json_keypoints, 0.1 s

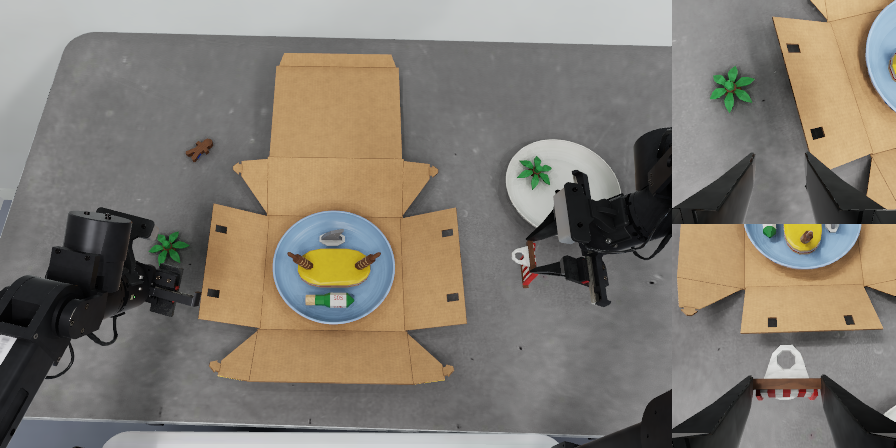R 285 -271 187, 5 53 -85, 100 -6 2, 43. L 266 235 151, 47 -13 -87, -27 -96 0, 31. Camera -1 -2 848, 45 0 -89, 0 -100 0
{"right": {"points": [279.4, -334.8, 288.4, 254.1, -269.4, 186.1, 316.7, -273.0, 187.5]}, "left": {"points": [209.5, 250.4, 255.3, 259.3, 210.2, 150.7, 272.9, 259.3, 150.7]}}

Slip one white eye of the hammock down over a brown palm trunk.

{"right": {"points": [289.9, -282.4, 299.5, 284.7, -223.1, 194.9, 304.6, -224.4, 195.1]}, "left": {"points": [209.4, 250.4, 255.2, 259.1, 209.8, 150.5, 272.8, 259.7, 150.5]}}
